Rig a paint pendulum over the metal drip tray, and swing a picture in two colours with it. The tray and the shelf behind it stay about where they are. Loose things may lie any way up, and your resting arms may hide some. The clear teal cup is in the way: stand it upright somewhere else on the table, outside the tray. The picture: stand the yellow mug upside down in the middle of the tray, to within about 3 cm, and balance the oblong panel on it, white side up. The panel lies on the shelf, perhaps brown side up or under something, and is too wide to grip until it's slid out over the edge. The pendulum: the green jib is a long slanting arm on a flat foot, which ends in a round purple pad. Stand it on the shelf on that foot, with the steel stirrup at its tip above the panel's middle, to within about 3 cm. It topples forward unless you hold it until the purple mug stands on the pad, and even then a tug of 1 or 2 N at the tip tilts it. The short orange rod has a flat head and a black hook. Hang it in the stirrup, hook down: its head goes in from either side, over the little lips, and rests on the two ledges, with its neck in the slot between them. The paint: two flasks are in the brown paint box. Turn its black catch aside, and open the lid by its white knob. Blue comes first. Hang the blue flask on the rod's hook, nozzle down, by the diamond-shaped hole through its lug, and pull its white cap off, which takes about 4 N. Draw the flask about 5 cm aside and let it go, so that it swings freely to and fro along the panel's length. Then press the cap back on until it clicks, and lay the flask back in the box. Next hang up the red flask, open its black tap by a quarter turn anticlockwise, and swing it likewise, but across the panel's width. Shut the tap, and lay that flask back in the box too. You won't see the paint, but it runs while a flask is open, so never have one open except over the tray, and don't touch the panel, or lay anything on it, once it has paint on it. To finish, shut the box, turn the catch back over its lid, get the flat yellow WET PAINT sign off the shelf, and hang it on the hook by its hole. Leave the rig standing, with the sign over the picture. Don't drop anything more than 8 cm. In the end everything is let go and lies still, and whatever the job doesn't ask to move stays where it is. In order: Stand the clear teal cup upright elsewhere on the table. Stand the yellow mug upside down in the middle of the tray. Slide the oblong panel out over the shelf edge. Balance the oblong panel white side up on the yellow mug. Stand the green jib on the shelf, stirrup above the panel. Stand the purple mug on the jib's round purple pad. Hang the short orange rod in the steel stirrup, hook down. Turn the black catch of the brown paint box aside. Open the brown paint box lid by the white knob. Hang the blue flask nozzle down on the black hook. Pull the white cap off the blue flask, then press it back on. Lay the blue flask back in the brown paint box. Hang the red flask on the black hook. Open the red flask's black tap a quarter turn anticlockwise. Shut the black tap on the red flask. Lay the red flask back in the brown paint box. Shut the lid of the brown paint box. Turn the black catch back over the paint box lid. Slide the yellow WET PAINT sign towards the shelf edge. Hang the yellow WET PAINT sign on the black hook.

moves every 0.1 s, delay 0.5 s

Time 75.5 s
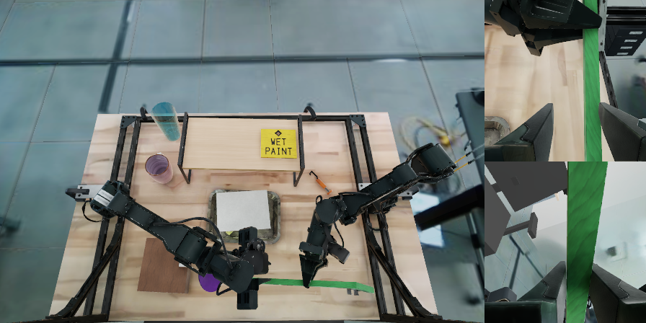C565 R539704256467504406469405507015 L516703266574567494498494400034

L494501514499495502500
L494500514499495502500
L493501513499495502500
L493502513499495502500
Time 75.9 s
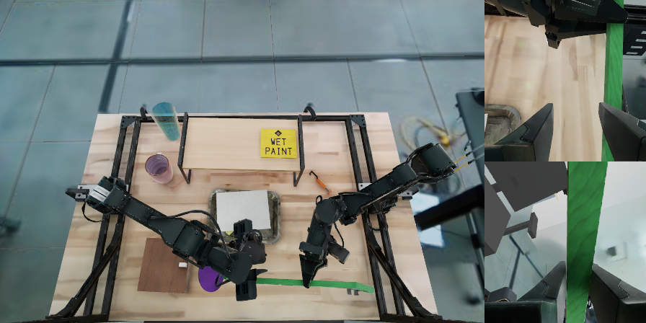C565 R539704256467504406469405507015 L514703271572569498504492400034

L493502514499495502500
L493500513499496501500
L493501513499495501500
L492501513499495502500
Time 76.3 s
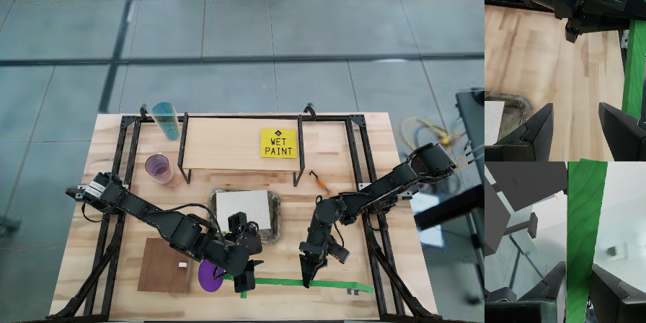C565 R539704256467504406469405507015 L512703277571571502511491401034

L493501514499495502500
L493501513499495501500
L492502512499495501500
L492501513499495502500
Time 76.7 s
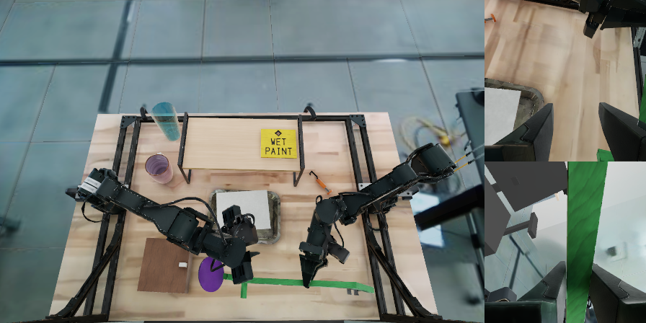C565 R539704256467504406469405507015 L509703282569572505518490402034

L492501513499495502500
L492501513500495501500
L492501512499495501500
L491502512499495501500
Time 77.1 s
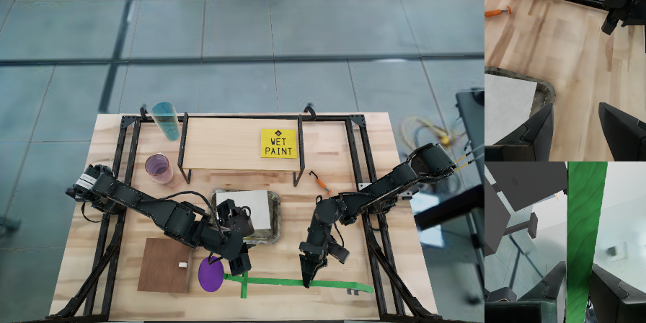C565 R539704256467504406469405507015 L506704287567574509525489404034

L491501513499495501500
L492502512500496502500
L492501512499495501500
L491502513499495501500
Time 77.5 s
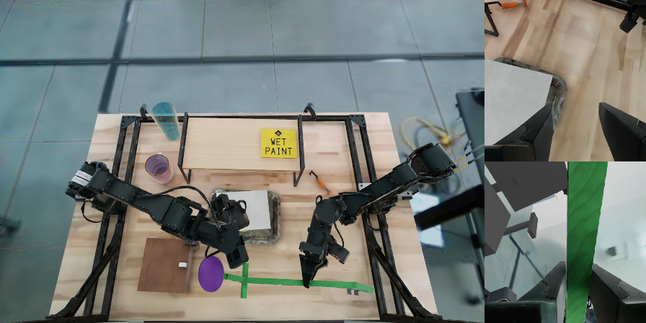C565 R539704256467504406469405507015 L503704292565575513531489406034

L490502512499495501500
L492502511499495501500
L491502511500495501500
L490501511499495501500
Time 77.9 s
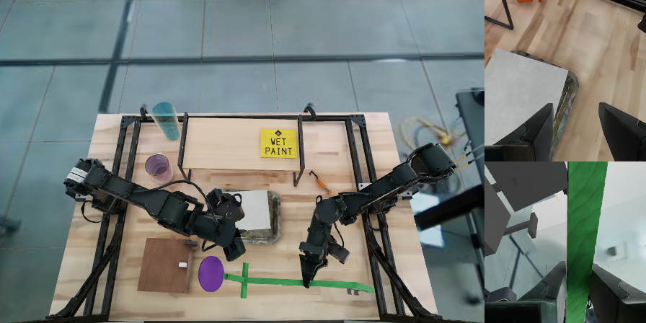C565 R539704256467504406469405507015 L499705297562577516537489408034

L490502512499495501500
L491503512499495501500
L490502511500496501500
L489502511500495502500
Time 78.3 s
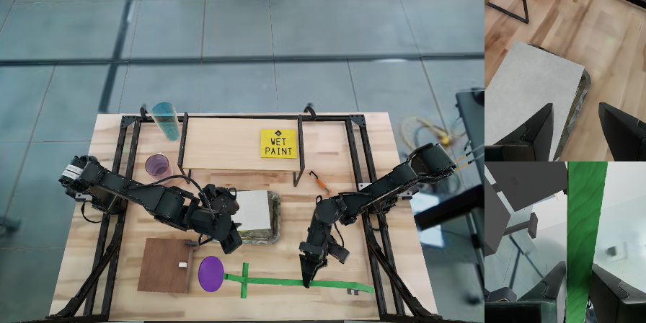C565 R539704256467504406469405507015 L496705301560578519544488411034

L490503511499495502500
L491503511499495501500
L490502511500495501500
L489502511500495501500
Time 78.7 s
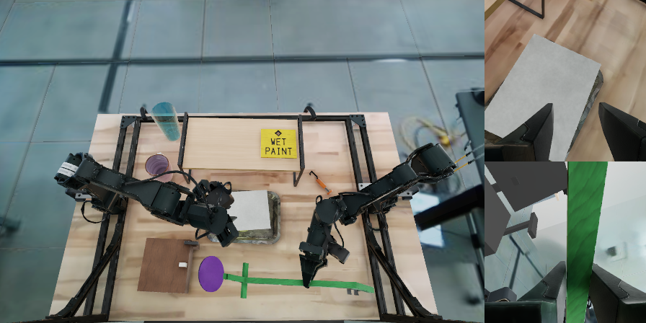C565 R539704256467504406469405507015 L492706306558579522549488414034

L489502511499495501500
L490503510499495501500
L490503510500495500500
L489503510500495501500
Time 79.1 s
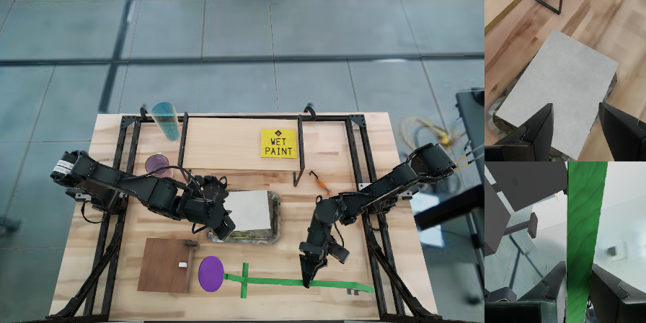C565 R539704256467504406469405507015 L488707310554580526555489417034

L489502511500495501500
L490502510499495501500
L489503510499495500500
L488503510500495501500
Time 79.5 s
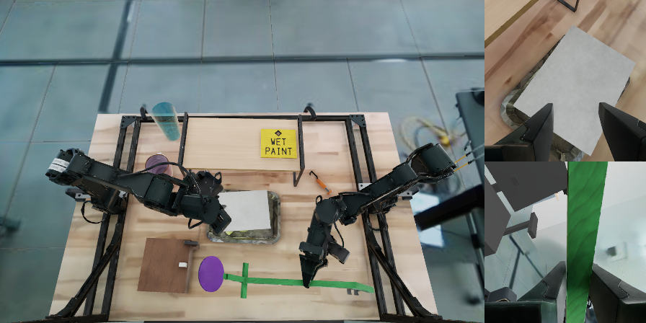C565 R539704256467504406469405507015 L484708314551581529561489421034

L488503510500495501500
L489503509500496501500
L489504509499495501500
L489503510500495500500
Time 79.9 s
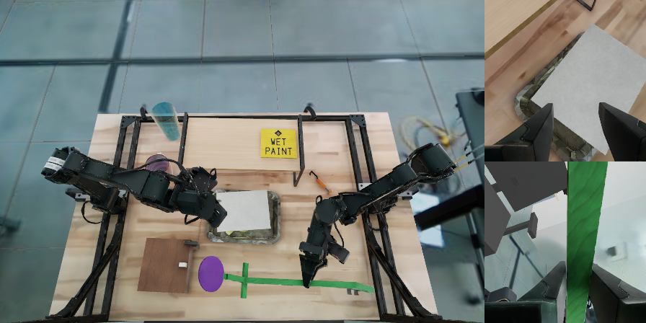C565 R539704256467504406469405507015 L480709318548581532566490426034

L488503510500495500500
L489503509500495501500
L489503509500495501500
L488503509500495501500
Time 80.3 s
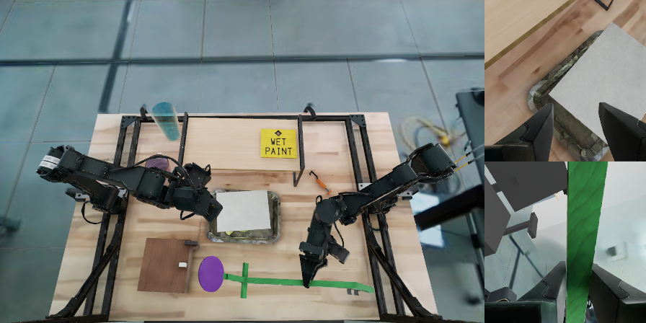C565 R539704256467504406469405507015 L475710322545582534571490430034

L488504509500495501500
L489503509499495500500
L489503508500495500500
L488504508500495501500
